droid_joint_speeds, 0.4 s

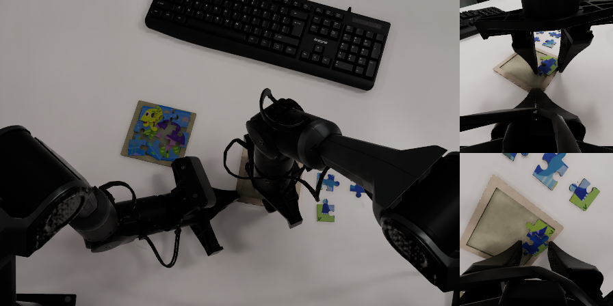R joints 44 116 -66 8 51 101, 225 -62 18, -11 -2 -99, -89 -44 11, 40. L joints -41 122 -22 26 -60 -1, 219 4 15, 35 -77 -53, -91 -42 0, 0. Camera 7 -9 852, 33 2 -94, 3 -100 -1

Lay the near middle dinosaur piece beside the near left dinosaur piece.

[0.01, -0.03, -0.02, -0.02, 0.07, 0.01, 0.62, 0.00, 0.00, 0.00, 0.00, 0.00, 0.00, 1.00]
